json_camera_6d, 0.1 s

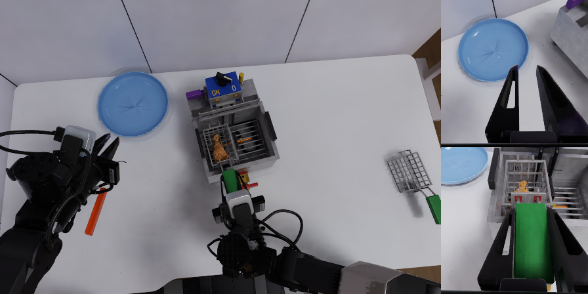R 20 66 669, -25 -82 52, 96 -26 4, 28. L -218 -14 624, 26 -63 73, 95 31 -6, 17. Camera 837, 0 -27 -96
{"right": {"position": [0.020, 0.066, 0.669], "rotation": [-0.102, -0.511, -0.854, 0.963, -0.264, 0.043], "gripper": 0.028}, "left": {"position": [-0.218, -0.014, 0.624], "rotation": [0.188, -0.707, -0.681, 0.948, 0.311, -0.061], "gripper": 0.017}}

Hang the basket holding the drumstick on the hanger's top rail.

{"right": {"position": [0.022, 0.060, 0.627], "rotation": [-0.067, -0.501, -0.863, 0.964, -0.256, 0.074], "gripper": 0.000}, "left": {"position": [-0.261, 0.043, 0.621], "rotation": [0.140, -0.752, -0.644, 0.974, 0.220, -0.045], "gripper": 0.016}}
